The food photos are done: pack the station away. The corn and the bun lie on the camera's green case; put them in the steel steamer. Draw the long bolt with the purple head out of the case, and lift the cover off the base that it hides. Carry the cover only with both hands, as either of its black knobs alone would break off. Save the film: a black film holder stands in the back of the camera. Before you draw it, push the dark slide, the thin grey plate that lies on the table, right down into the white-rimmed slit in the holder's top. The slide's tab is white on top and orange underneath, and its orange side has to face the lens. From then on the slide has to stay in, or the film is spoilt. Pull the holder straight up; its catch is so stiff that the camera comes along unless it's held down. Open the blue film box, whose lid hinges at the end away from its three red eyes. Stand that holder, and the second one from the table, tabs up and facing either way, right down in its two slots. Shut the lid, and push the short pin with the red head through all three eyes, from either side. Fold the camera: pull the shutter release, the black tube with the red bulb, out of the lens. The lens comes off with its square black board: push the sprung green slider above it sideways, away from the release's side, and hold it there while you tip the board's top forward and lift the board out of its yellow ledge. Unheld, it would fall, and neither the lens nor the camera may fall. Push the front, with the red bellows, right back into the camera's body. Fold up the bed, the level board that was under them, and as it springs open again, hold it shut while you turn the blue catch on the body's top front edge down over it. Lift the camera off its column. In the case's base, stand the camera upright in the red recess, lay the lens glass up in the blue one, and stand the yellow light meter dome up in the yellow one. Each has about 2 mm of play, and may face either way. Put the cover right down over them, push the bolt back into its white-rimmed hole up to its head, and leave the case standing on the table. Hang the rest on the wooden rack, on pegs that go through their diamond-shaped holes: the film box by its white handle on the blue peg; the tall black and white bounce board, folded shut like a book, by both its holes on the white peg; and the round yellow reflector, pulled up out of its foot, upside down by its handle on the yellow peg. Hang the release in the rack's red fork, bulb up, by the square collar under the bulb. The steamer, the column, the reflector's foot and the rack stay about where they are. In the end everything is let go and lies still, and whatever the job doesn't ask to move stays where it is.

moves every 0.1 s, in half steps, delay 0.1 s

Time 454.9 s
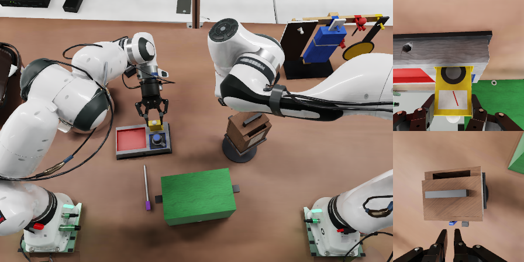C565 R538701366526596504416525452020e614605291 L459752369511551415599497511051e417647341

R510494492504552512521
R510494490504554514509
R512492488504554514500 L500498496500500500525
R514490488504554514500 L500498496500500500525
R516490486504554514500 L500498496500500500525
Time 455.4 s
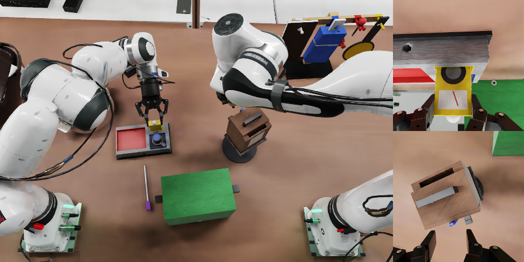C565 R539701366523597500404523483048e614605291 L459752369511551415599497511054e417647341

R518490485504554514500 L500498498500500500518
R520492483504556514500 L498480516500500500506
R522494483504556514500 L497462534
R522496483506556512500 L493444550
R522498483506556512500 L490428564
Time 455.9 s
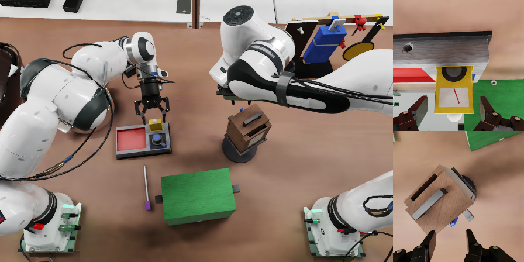C565 R540699366518598496403518518048e616604290 L459751370511551415599497511076e416647342

R521498481504552512500 L488426566
R519498481502546512500 L488432562
R520498483502540510500 L487444552
R520498485502544510500 L491464536498500506500
R520498485502548510500 L493482522498502508500
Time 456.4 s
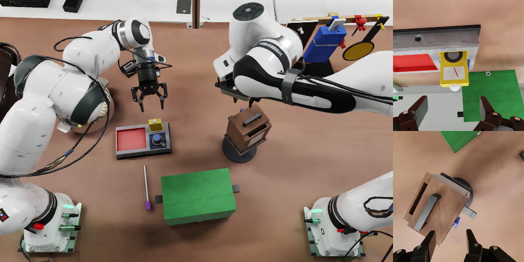C565 R541699365513599493412515546048e617604287 L458740380514551415599494512076e413647345

R520498485502554512500 L494492512496502508500
R522498485502556512500 L494496508496502508500
R522496483502556510500 L494498508496502508500
R522496483500556510500 L494498508496502508500
R520496483500556510500 L494500510498502508500
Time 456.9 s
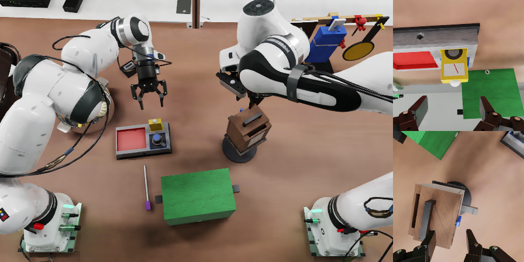C565 R543698364508599490431513572048e618604285 L458739381514551415599494512076e412648345

R520496483500556510500 L494500510
R522498485500556508500 L496500508
R522498485498556508500 L498500504
R520498485498558508500
R520498485498558508500
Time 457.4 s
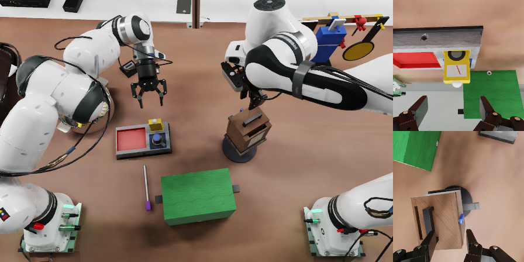C565 R544697364502599487459513590048e620603283 L457739382511551415599498512076e412650347

R520496485498558508500
R520496485498556508500
R520496485496556506500
R520496487496558506500
R520498485494558506500
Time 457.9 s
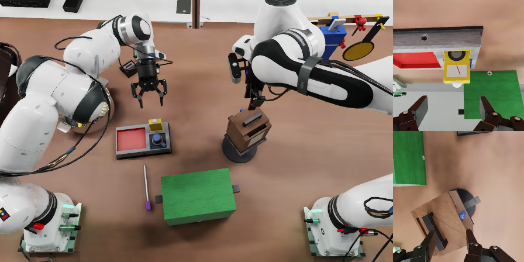C565 R546697363496599484493516598048e620603281 L457739382511551415599498511076e412650347

R520498485494558506500
R518498485496540506500
R516498486498524506500
R514498486500514506500
R512500486502510506500
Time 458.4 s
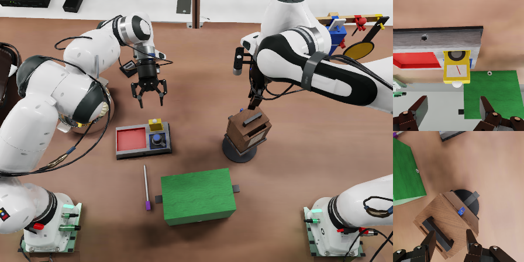C565 R547696363492598482517519597048e621603280 L457739382511551415599498511076e412650347

R512500486502508506500
R510500486502508506500
R510498490502506504500
R508498494
R504500498
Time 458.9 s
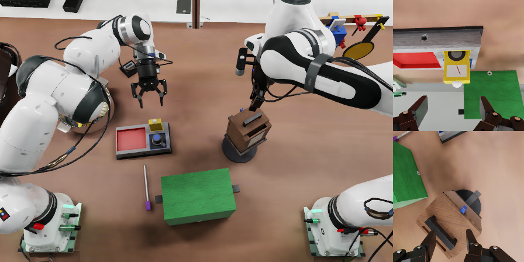C565 R548696361490598482520520596048e622603277 L457739382511551415599498511076e412650347

hold
R498502502
R496502502
R496502502
R496502502
R496502502
R496502502
R496502502
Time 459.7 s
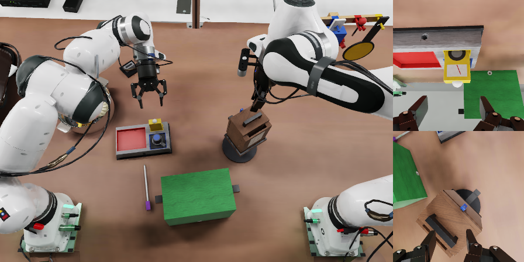C565 R549696361489598483521519596048e622603275 L457739382511551415599498511076e412650347

R496500504
R496500504
R496500504
R496500504
R496498504
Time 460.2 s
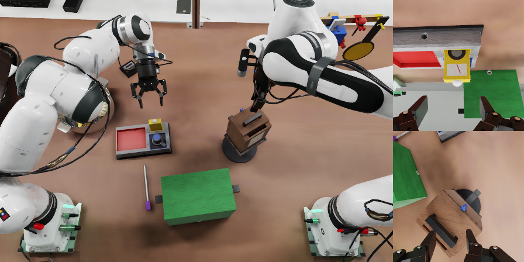C565 R549697361489598483520519596048e622603275 L457739382511551415599498512076e412650347

R496496504
R496496502
R498496502
R502496498498516500500 L500500502
R506496496494532498500
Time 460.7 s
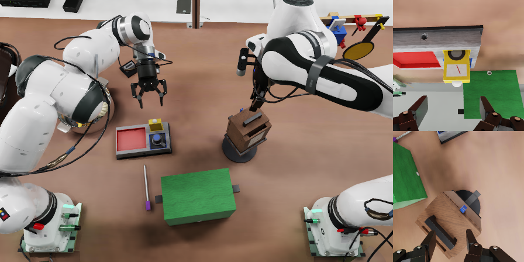C565 R548696361489598483521519596048e622603276 L457739382511551415599498512076e412650347

R510496496490544498500
R512496494488552498500
R514496490488554496500
R516496486486554496500
R517496481486554494500
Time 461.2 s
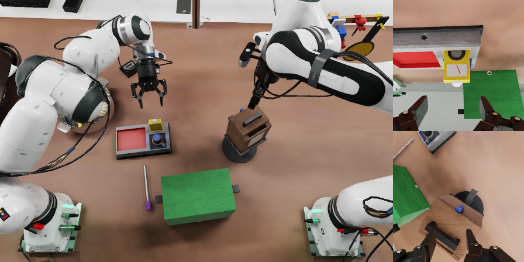C565 R548696363483597481545525586048e622603276 L457739382511551415599498512076e412650347

R519496479484556494500
R521496479484556494500
R523496477484556494500
R525496477484556492500
R525496475484554492500
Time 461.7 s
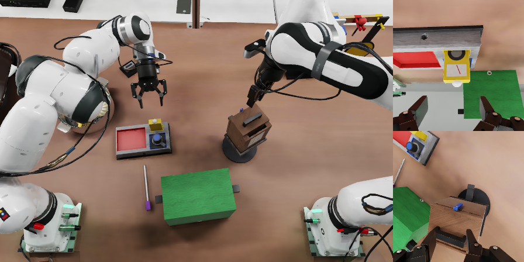C565 R549695363478595477570532564048e621603276 L457739382511551415599498512076e412650347

R527496473484554492500
R527496473482554493500
R527496473482556493500
R527496473482556493500
R527496471482554491500
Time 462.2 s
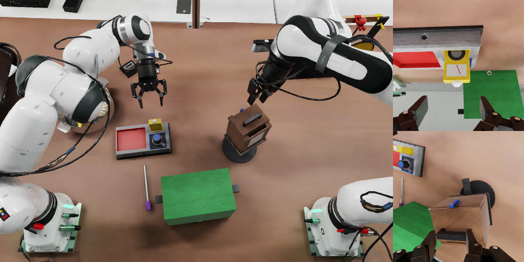C565 R550694363472593474587535534048e621603276 L457739382511551415599498512076e412650347

R527496471480554491500
R527496471480554491500
R527496471480554491500
R527498471480554491500
R527496471478554491500
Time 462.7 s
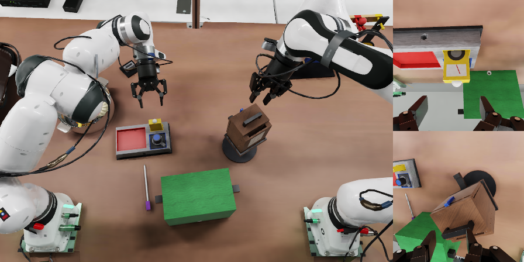C565 R552693362467590472594534499048e621603275 L457739382511551415599497512076e412650347

R527496471478554491500
R527496471476552491500
R525496471476552491500
R525496471476552489500
R525496471474552489500
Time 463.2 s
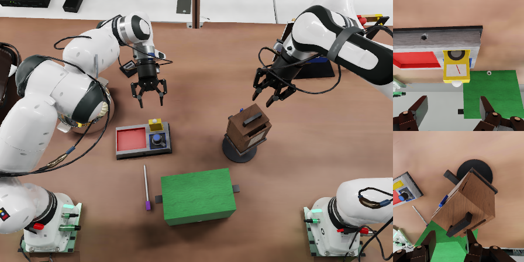C565 R553692362462587470590527466048e621603275 L457739382511551415599497512076e412650347

R525496471474552489500
R523498471474552491500
R523500469474552491500
R519504467474552489500
R517508466474552489500
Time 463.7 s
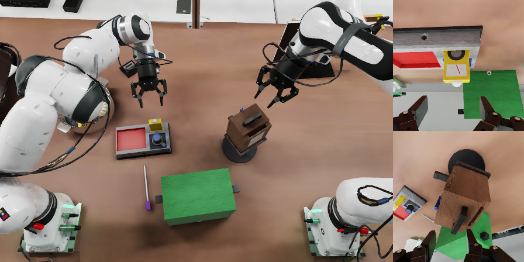C565 R555692361457584468576515437048e621603274 L457739382511551415599497512076e412650347

R511516462480540491500
R507522462486530492500
R505524464490522492500
R503524468494518494500
R503524472496518494500
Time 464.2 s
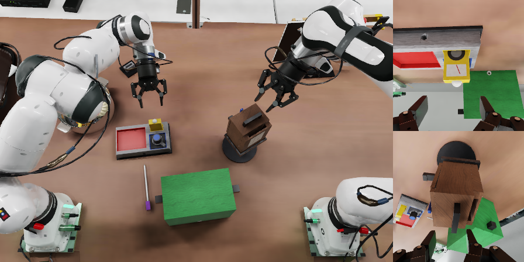C565 R554694359453581466563504423048e620604273 L457739382511551415599497512076e412650347

R503524474498516494500
R503524476498516492500
R503520476498514492500
R505514478500512494500
R507510480502510494500
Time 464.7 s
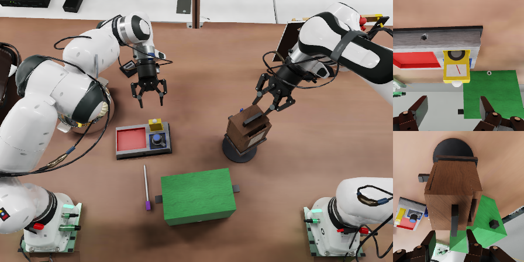C565 R553697357452581466559501419048e620604273 L457739382511551415599497512076e412650347

R511508482502510496500
R511506482502508496500
R511506482502508496500
R512506484502508494500
R510504486502508496500
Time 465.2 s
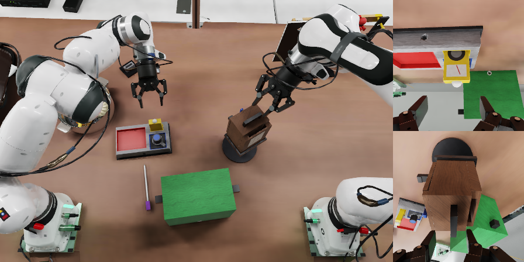C565 R553698357452581466558500419048e620604272 L457739382511551415599498512076e412650347

R508502488502504496500
R504500492
hold
hold
R494502502
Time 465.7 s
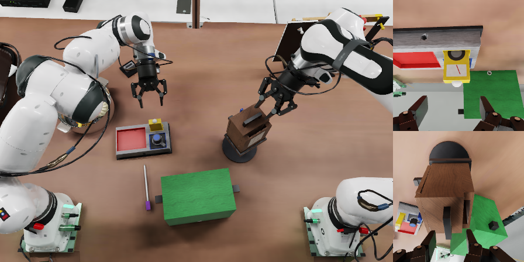C565 R555698355453582469556500417048e620604267 L457739382511551415599498511076e412650347

R496502502
R496502502
R498502504
R498502504
R498502504
R498502504
R498500504
R498498504
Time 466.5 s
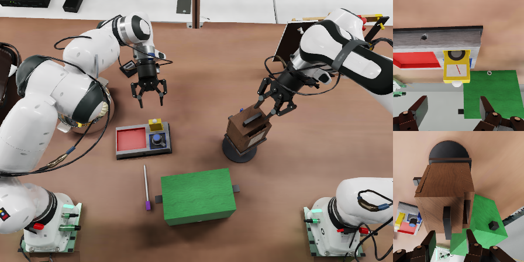C565 R554699354453582468556500417048e620604268 L457739382511551415599498512076e412650347

R498496504
R498494504
R500494504
R500496502
hold
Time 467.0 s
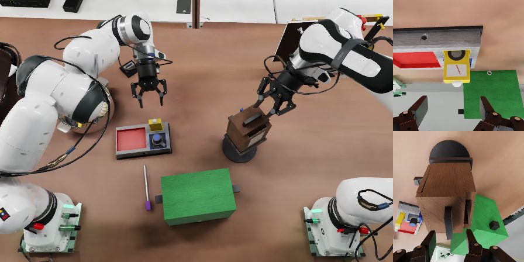C565 R554698355453582468556500417048e620604269 L457739382511551415599498512076e412650347

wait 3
R494512498500504500500
R486526496500506500500
R480536495500508500500
R476542491500508500500
R478540487500506502500
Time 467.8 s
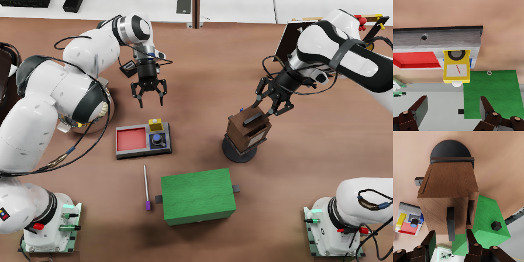C565 R552700355453582468555500416048e620604270 L457739382511551415599498512076e412650347

R482536487
R486530488
R488528490
R488526490
R490522490
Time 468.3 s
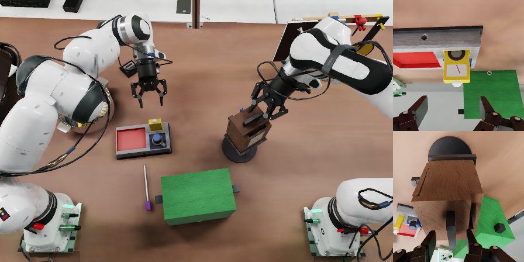C565 R550705354452582468554499416048e620604271 L457739382511551415599498512076e412650347

R490522490
R490524490
R492520492
R496518492
R498514494
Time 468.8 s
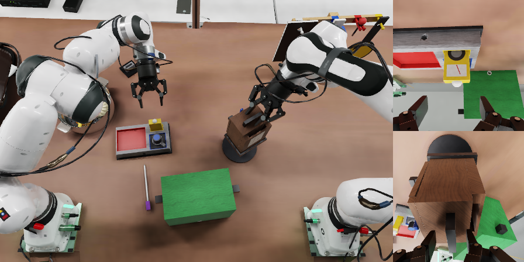C565 R548707353452582468554499416048e620604272 L457739382511551415599498512076e412650347

R498512494
R498510496
R498510496
R500510494502502500460
R502506496504502500460
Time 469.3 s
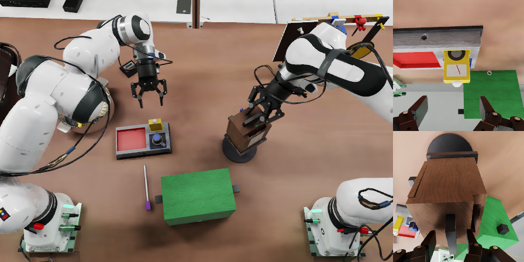C565 R547708353452582468553499415048e619604272 L457739382511551415599498512076e412650347

R504502498504500500460
R504498500504500500469
R508494496502500500485
R508496498502500500487
R508494498502500500487
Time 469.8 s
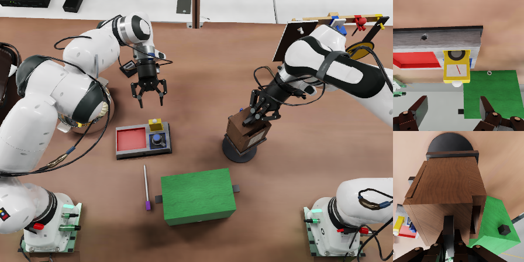C565 R547709352451582469553500415014e619604271 L457739382511551415599498512076e412650347

R508494498502500500487
R508494498
R508494500
R508494500
R506494500
R506494500
R506494500
R504494502
R504494502
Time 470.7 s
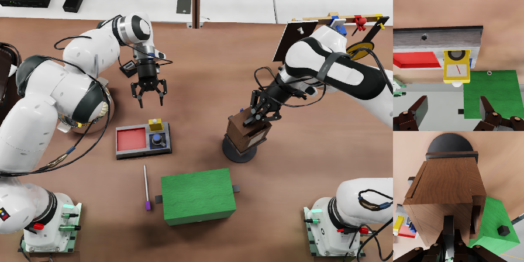C565 R547709352451582470553500415014e619604270 L457739382511551415599498512076e412650347

R504494502
R502494502
R502496502
R500496502
R500496502
R500496502 L503492472510508490480
R500496500 L506484444519516481480
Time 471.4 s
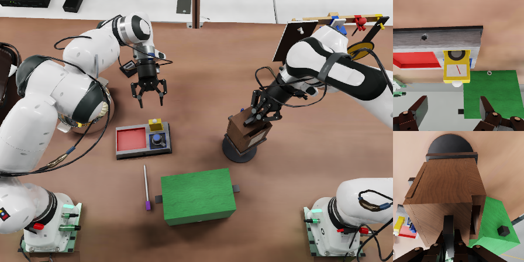C565 R548709352451582470553501415014e619604270 L457739382511551415599497511075e412649346

L508478418529522473482
L505468394535526469500
L501458380537526469500
L492456372535528467500
L486460370533528467500
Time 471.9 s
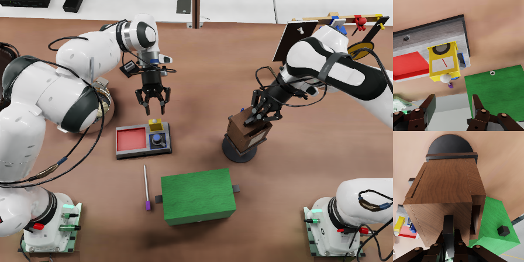C565 R548709352451582470553501415014e619604270 L462736372507564423598482494056e414635333

L484464372533530467500
R498484500 L482468374533530469500
R498472500 L483470376533532469500
R498456500 L485470376533536471500
R496446502 L485470376533536471500
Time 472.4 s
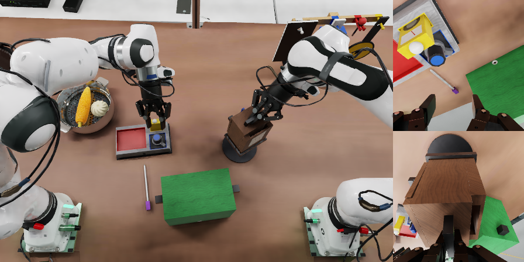C565 R548707352451582470553501415014e619604269 L464731355506577437591469471056e402615314

R492426502 L489470378533538473500
R488410504 L489470380533540473500
R488428506 L485476408523530479500
R468432509498504496490 L486478418521526481500
R448440511498504496490 L484482428522526483500
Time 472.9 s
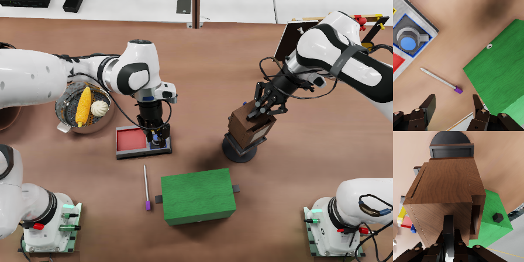C565 R548695351450582470553501415014e620605264 L465726337504587450578466447056e385605304

R432440512498504496490 L488484428524526485500
R412450512498504496490 L492482422524528485500
R398458513496504496490 L492480422526528485500
R388466515496506498490 L490480422526528485500
R408480519496504500490 L488484440520518489500e425492468
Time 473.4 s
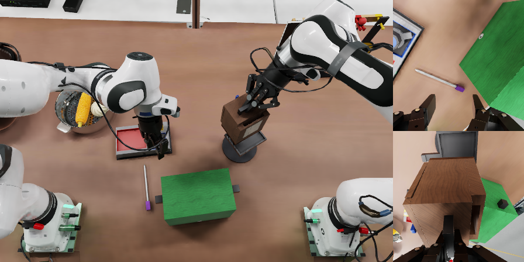C565 R538685351452583472550500414014e619605263 L466723327502592460565468431056e375602299

R403488525496504502490 L488484440520518489500e429494468
R395492529494506504490 L486484444522520489500
R381494529494508504490 L486484442524522489500
R397494527494506504490 L485486454520516491500
R391492525494504504490 L485484452522516491500
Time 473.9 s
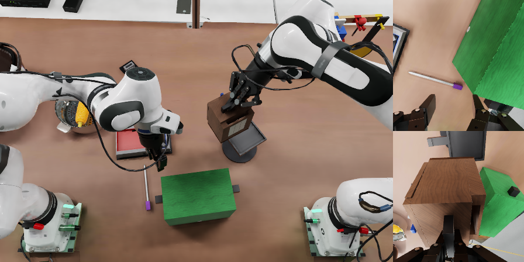C565 R525683352453584474548500412014e617605268 L467720317501595468553472420056e368602296

R387492525496506502490 L487484448524520491500
R377492527496506502490 L490482440526524489500
R395492523496504502490 L491484448520518491500
R391492521496504504490 L488484446520518491500
R387492523496506504490 L489484448522520491500
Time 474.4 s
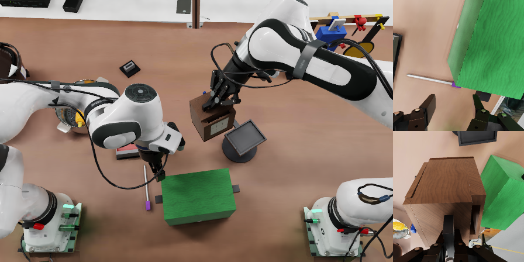C565 R510683353453585475545498411014e616604277 L468718308499597477541480411056e363601293

R375494526496508504490 L490484442524524491500
R391492521494506506490 L491486452520518491500
R382492519494506506490 L491490450522520491500
R379492521494506506490 L491492452522522491500
R367492522496508506490 L490494444524524491500
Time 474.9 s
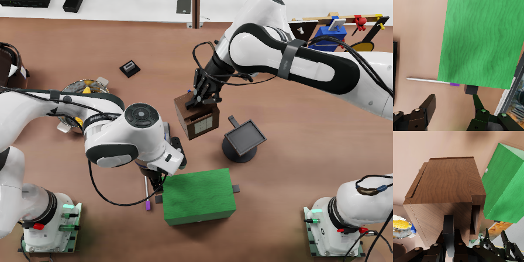C565 R498683355454586477542498409014e614605288 L469715300498599487528488405056e361601291

R382490515494506508490 L491494454520518491500
R376492513492506510490 L489512462518516491500
R372492516494506510490 L489530472516514492500
R362494516494508508490 L489546474516514492500
R378492511494506510490 L489540480514510492500
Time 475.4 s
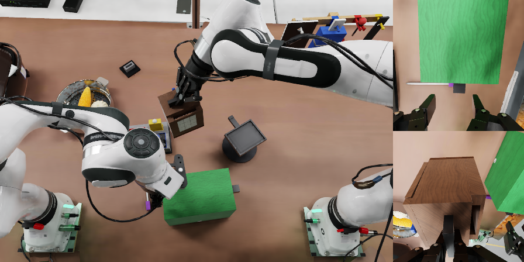C565 R484684357455587479538497407014e611607301 L469717292498600495516495401056e360601289

R372494510492508510490 L492528484510506494500
R370498514494508510490 L494516492508502494500
R360500514494510508490 L498510496508502494500
R378500509494508510490 L498508498508502494500
R372506508492510510490 L498510496508502496500
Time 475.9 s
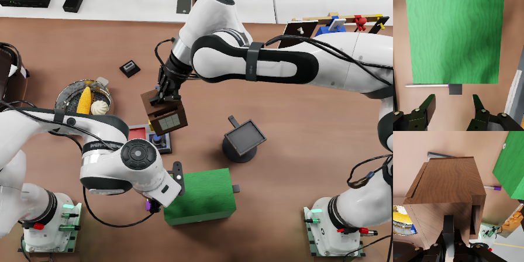C565 R469684359454587481534497406014e604613312 L468720290499600497513498401056e360601289

R370514510494510510490 L496508494506500496500
R362518510494512508490 L496504494
R378514503494510510490 L496500498
R380528501494510510490 L496496502
R382542503494512508490 L496494502
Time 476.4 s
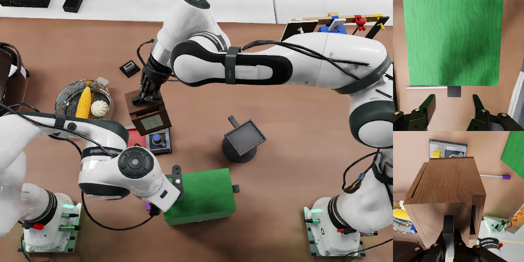C565 R455687360454587482528495404014e595621319 L468722290500600500513500401056e360601289

R380556503496514508490 L496492502
R394546501496512508490 L496494502
R400556497496512510490 L496494502
R406566495496512508490 L496496502
R408578497496514508490
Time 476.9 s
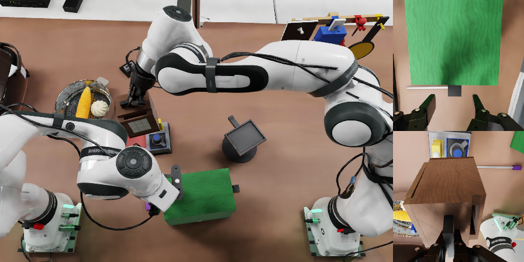C565 R445696362453587485522494403014e586629322 L468721290501600500513500401056e359601289

R418564492496510508490
R420570490496510508490
R424570490496510508490
R426570490498510508490
R430566488498510508490
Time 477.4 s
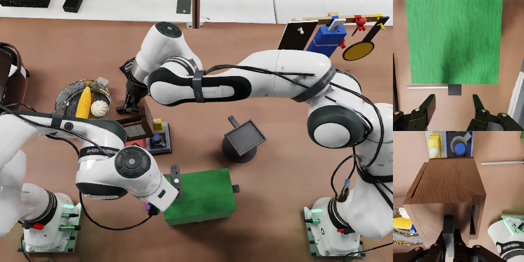C565 R438708363453587486516493402014e580636324 L468721290501600500513500401056e359602289

R436550486498508510490
R442542486498506510490
R448536485498504508490
R454540483498502508490
R456546483498502506490
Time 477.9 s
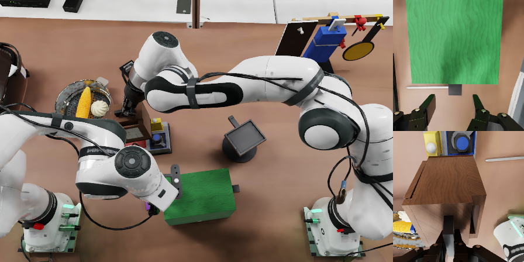C565 R435715364452587488513493401014e577639325 L468721290501600500513500401056e359602289

R456550483498502506490
R458556483498502506490
R460560483498502506490
R464564485
R468562485
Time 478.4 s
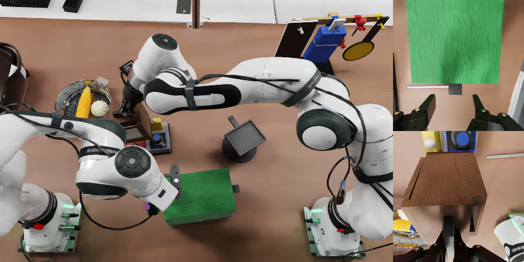C565 R433716364451586488513494401014e576640325 L468721290501600500513500401056e359602289

R472560485
R474558487
R476558487
R476558487
R476558487
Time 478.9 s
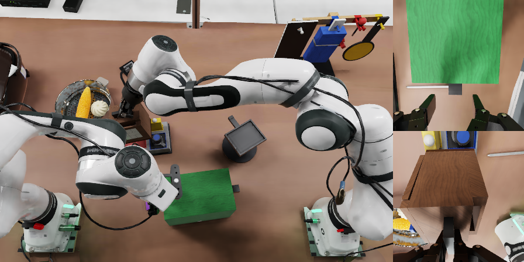C565 R432716363450586488513494401014e575641325 L468721290501600500513500401056e359602289

R478556487
R488550490
R498544494
R504540498
R506538498
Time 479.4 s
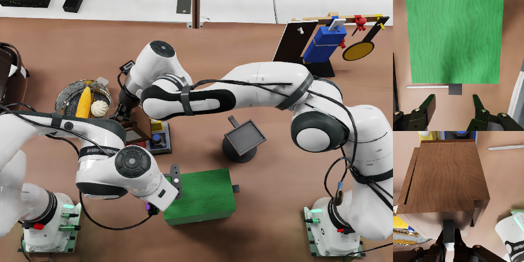C565 R429718362448584488512494401014e573644325 L468721290501600500513500401056e359602289

R506538498
R506538498
R506536498
R508536498
R508536498
R508536498
R506520498
R506502498
R504488498500500498490
R502472498
R502460498498500504490
R500450496498500510490
R498450492495498518490
